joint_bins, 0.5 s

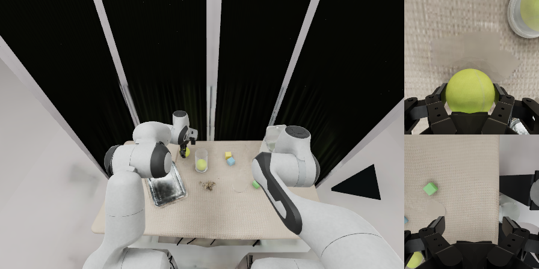R joints 0 -41 0 -155 1 112 45, 321 -244 295, -3 0 -100, -100 0 3, 85. L joints 2 43 -9 -94 9 136 34, 679 176 34, 0 0 -100, -100 1 0, 64. Camera -89 10 1057, 67 4 -74, 6 -100 -1

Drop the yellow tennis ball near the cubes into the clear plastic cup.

128 128 128 128 128 128 128 255 130 103 124 124 124 107 130 119
